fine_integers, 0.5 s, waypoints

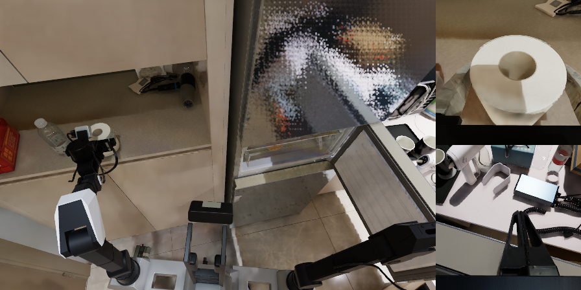R 154 -787 374, 42 -70 -57, -86 -51 0, 0. L 407 457 350, 93 27 -24, 27 -96 0, 100. Camera -94 -30 1048, 57 4 -82, 6 -100 -1
15361,-78741,37394,21239,-12073,11039,0,40716,45749,34994,-23215,-3223,-18198,9979

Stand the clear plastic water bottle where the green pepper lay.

15356,-78738,37396,21236,-12088,11033,0,36180,44431,37120,-23277,-3233,-18131,10100
